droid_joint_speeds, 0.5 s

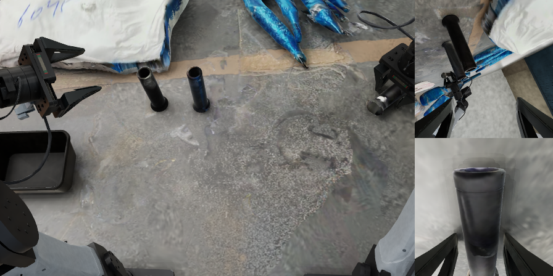R joints -16 129 99 -66 -4 35, 391 -316 13, -8 9 -99, -78 -62 0, 53. L joints 33 94 71 -57 59 -76, 343 263 181, 55 -67 -50, 84 40 38, 70. Camera -1 -4 690, 39 9 -91, 4 -100 -8

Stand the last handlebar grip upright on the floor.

[0.00, -0.02, 0.01, -0.02, -0.01, 0.00, 0.84, 0.00, 0.00, 0.00, 0.00, 0.00, 0.00, 0.29]
